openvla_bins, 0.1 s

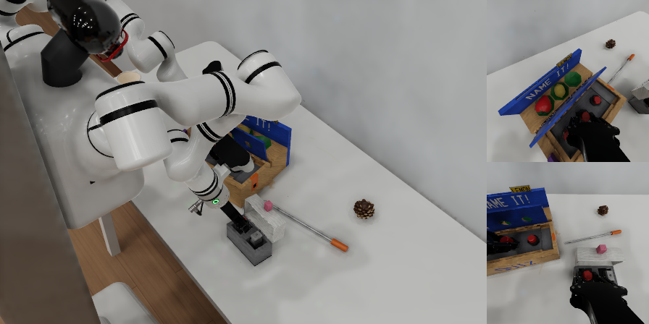R -7 138 1245, 34 47 81, 59 56 -58, 32. L -69 -31 1392, 37 64 67, 9 70 -71, 32. Camera 1032, 0 -72 -70

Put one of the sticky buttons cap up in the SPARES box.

128 128 128 128 128 128 0 128 129 128 128 128 128 0
